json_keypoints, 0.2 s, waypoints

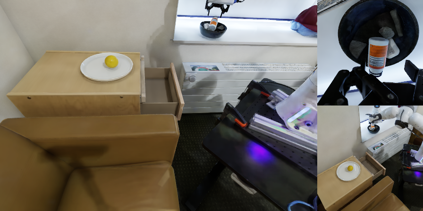R 649 -432 368, 19 -37 -91, 89 46 0, 71. Camera 107 619 654, 47 -51 -72, -69 -72 6
{"arm": {"points": [626.1, -387.5, 476.5, 608.6, -453.4, 367.6, 689.8, -411.4, 367.6]}}

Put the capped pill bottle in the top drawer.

{"arm": {"points": [620.1, -397.7, 480.0, 603.1, -464.0, 371.3, 684.0, -421.0, 371.0]}}
